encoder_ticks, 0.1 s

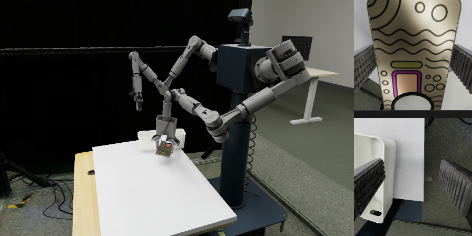R joints -56 89 123 -106 20 141 4, 459 -317 205, 2 21 -98, -4 -98 -21, 59. L joints 25 97 -33 -74 -60 82 -136, 394 7 71, -3 -25 -97, 83 -54 12, 77. Camera 741 1147 684, -32 -88 -34, -94 34 0
1409,3066,3451,842,2280,3649,2089,59,2330,3153,1668,1205,1361,2977,498,77

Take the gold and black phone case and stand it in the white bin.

1433,3124,3459,845,2323,3632,2154,52,2381,3101,1592,1168,1341,2921,482,72
